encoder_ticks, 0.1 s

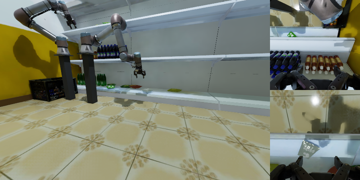R joints -1 -21 95 -163 -66 -90, 238 -814 -751, 42 0 -91, 1 100 1, 87. L joints 50 -146 113 -78 -72 -36, 262 271 -36, 47 1 -88, 0 100 1, 87. Camera -991 -1208 -608, 91 35 -23, 36 -93 0
2041,1805,3132,191,1301,1027,87,2617,387,3336,1159,1227,1639,87

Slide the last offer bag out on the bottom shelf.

2046,1844,3092,189,1302,1033,87,2617,387,3336,1159,1227,1639,88
